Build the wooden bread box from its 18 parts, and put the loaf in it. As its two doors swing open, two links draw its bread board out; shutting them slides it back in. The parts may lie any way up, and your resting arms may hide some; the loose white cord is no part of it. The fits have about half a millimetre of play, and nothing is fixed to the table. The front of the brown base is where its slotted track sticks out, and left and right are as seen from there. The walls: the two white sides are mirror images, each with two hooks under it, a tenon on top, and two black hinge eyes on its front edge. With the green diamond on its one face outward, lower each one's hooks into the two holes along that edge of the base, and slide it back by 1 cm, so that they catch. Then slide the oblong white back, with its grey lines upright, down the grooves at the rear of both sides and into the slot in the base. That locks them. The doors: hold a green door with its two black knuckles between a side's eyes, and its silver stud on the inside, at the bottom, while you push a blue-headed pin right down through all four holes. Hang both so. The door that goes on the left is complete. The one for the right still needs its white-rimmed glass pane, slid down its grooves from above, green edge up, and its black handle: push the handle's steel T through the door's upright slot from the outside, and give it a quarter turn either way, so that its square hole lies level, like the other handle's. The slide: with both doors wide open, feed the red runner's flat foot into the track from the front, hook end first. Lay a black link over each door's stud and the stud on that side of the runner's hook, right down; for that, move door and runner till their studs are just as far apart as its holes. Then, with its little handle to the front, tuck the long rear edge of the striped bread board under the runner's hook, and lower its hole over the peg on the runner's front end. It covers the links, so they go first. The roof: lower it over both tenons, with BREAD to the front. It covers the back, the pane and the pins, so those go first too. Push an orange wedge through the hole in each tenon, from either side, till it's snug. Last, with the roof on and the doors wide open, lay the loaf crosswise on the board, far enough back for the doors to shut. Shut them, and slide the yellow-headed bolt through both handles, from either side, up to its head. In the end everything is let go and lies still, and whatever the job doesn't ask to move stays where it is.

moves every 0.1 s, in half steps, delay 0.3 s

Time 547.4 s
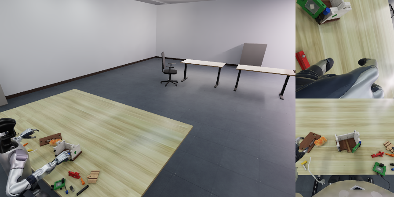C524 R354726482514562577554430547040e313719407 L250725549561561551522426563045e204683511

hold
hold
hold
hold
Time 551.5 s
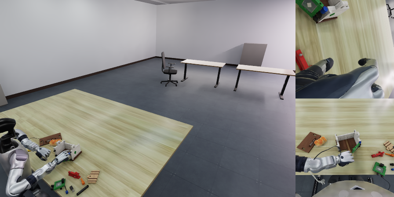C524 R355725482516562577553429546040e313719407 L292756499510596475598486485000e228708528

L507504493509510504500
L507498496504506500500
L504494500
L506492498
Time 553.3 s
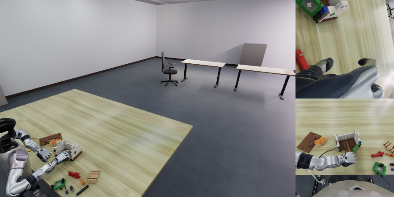C524 R355725482516562577553429546040e313719407 L294758497502598482596493474000e235709530

L510532505532522524500
L514528510533520526500
L514524517537516524500
L515520519537514524500
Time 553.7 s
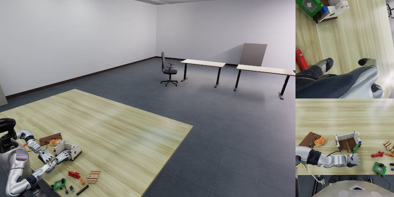C524 R355725482516562577553429546040e313719407 L297762494489599499590510458000e245709530

L515518524537514521500
L519514526539514520500
L520510528539512520500
L521504529541510519500
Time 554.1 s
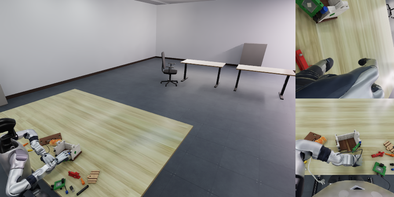C524 R355725482516562577553429546040e313719407 L300764496479596519583528452000e255708528

L520498532542508518500
L522494534542508518500
L523490535543506515500
L523488535543504515500
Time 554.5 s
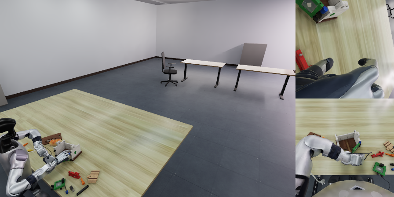C524 R355725482516562577553429546040e313719407 L305765499473584547574549453000e267705524

L524482534544502512500
L524476534544502512500
L525470536545500511500
L524468534547500510500
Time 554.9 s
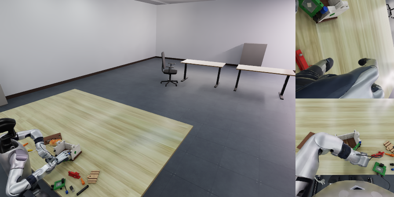C524 R355725482516562577553429546040e313719407 L309763502472570566567563461000e274702519

L525466532546498509500e526494462
L525462532546498506500e523496462
L526460529545498504500
L529456527548498500500
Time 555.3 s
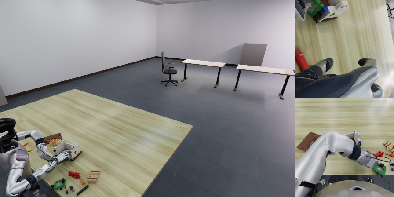C524 R355725482516562577553429546040e313719407 L314757507472546584561576478000e281699511

L520484523536496501500
L510508520523496499500
L505520518513494499500
L505518516509496499500
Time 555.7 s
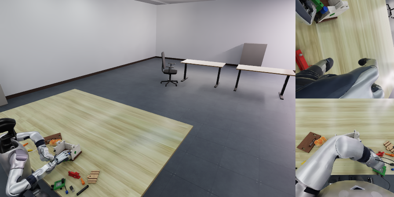C524 R355725482516562577553429546040e313719407 L318753508473527593559580494000e284699505

L504514514508496497500
L504514514508496497500
L503514512508498497500
L505514511508498497500
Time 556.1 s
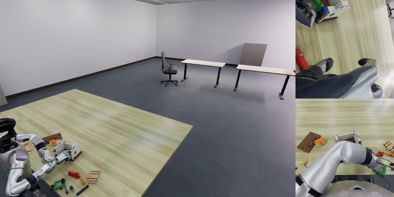C524 R355725482516562577553429546040e313719407 L319756509473520594559581500000e285702501

L503508512506496498500
L503502512506496498500
L503498512504496500500
L501498509
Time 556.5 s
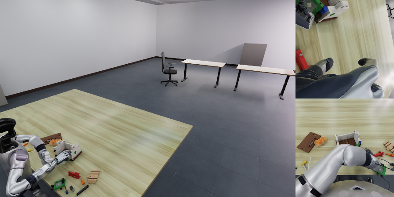C524 R355725482516562577553429546040e313719407 L319759509473519594559581501000e285704499

L501498509
L498500508
L500500507
L500500504
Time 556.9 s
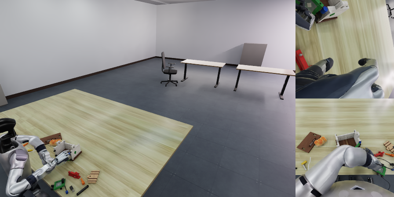C524 R355725482516562577553429546040e313719407 L320759510473518595559581502000e285705498

hold
hold
hold
L495500515
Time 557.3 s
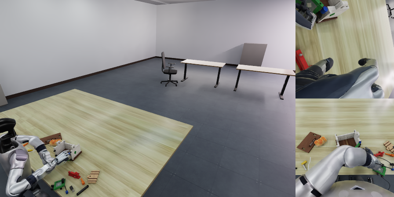C524 R355725482516562577553429546040e313719407 L320759511471517594560580504000e285705499

L492500531502502499500
L490500537502510499500
L494498532502518499500
L497496525502520499500
L500496514502514499500
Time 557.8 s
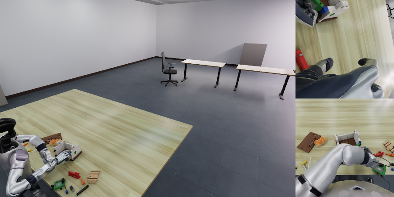C524 R355725482516562577553429546041e313719407 L318759515471517594559581504000e284704502

L504496510501512497500
L505496511501510497500
L504494517501510497500
L504494517502512499500
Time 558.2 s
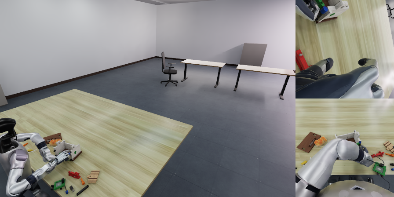C524 R355725482516562577553429546041e313719407 L317759519478517596559581499000e283702506

L504494517502512499500
L503494512502510499500
L504494507501506497500
L506494501
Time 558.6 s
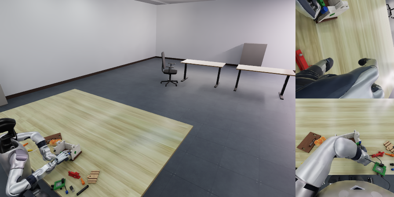C524 R355725482516562577553429546041e313719407 L317759522484517597559581496000e282701509

L506494501
L506494501
L506494501
L503496501
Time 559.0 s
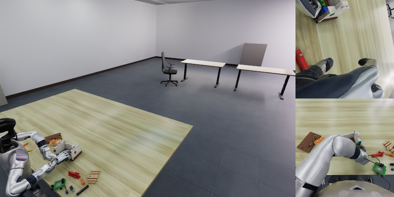C524 R355725482516562577553429546041e313719407 L317759522486517598559581494000e281701510

hold
hold
hold
hold
L501500480
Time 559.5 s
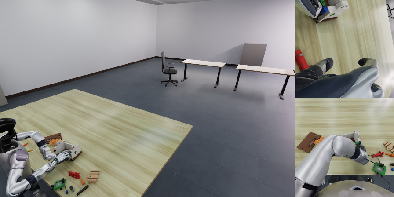C524 R355725482516562577553429546041e313719407 L317759522487517598559580494000e281700510

L501502461
L497494454498498497540
L489488457495496492540
L475476480487492480531
L464466499483488470510
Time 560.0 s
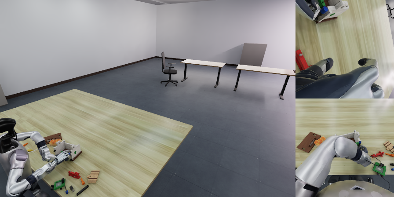C524 R355725482516562577553429546041e313719407 L318758519488516598560580494006e282700509

L458460513481488462505
L459460507481490460500
L460460504480492458500
L461460506480492458500
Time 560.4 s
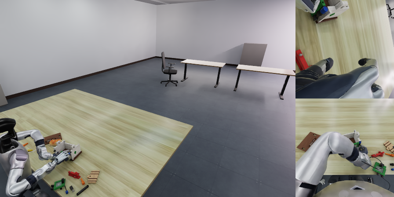C524 R355725482516562577553429546041e313719407 L313752519483524595572569495040e278698514

L458462508481492460500
L458464508480492461500
L458466508480492461500
L458466508480492461500
